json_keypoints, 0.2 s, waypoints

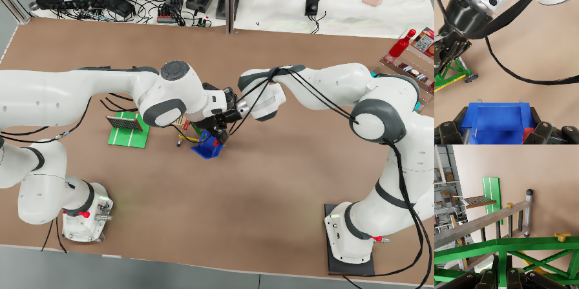R 329 89 132, -26 85 -46, -5 -49 -87, 11. L 214 30 285, -4 -29 -96, -57 -78 26, 77. Camera -186 -4 1162, 39 2 -92, 8 -100 1
{"right": {"points": [360.4, -13.3, 187.0, 330.1, 96.1, 145.3, 328.4, 81.2, 118.5]}, "left": {"points": [219.6, 64.2, 400.0, 186.8, -7.9, 297.7, 241.8, 67.7, 272.6]}}

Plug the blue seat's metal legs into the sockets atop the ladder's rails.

{"right": {"points": [360.4, -13.3, 187.0, 329.8, 93.6, 140.8, 328.6, 83.6, 123.0]}, "left": {"points": [237.4, 87.6, 414.4, 226.0, 20.9, 311.3, 238.3, 72.4, 292.0]}}
